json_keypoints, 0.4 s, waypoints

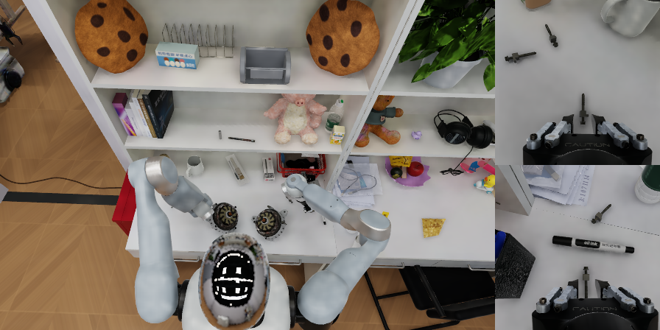R 524 -312 37, 10 -37 -93, -97 -26 0, 25. L 518 229 36, 44 15 -89, 65 -73 20, 26. Camera -143 -26 1368, 57 2 -82, 5 -100 1
{"right": {"points": [511.9, -268.5, 148.1, 545.6, -306.5, 37.0, 501.9, -318.2, 37.0]}, "left": {"points": [465.7, 210.8, 142.5, 533.1, 212.0, 40.6, 503.4, 245.3, 31.5]}}

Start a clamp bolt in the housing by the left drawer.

{"right": {"points": [513.2, -278.4, 122.6, 547.2, -316.2, 11.4, 502.5, -328.2, 11.5]}, "left": {"points": [475.5, 215.0, 117.8, 543.4, 214.1, 16.2, 513.9, 248.2, 6.6]}}
